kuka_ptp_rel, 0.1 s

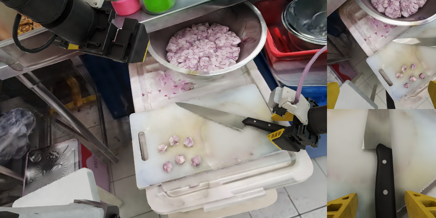R joints 13 118 74 -35 -44 -73, 363 -30 37, -2 71 -71, 100 1 -1, 51. L joints 13 78 97 -84 5 11, 276 276 300, 44 0 -90, 1 -100 0, 94. Camera 51 26 561, 43 35 -83, 41 -90 -17

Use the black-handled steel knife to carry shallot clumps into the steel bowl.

R: PTP_REL {A1 0.02, A2 -0.08, A3 -0.10, A4 0.03, A5 0.00, A6 0.02}
R: GRIP(50.1)
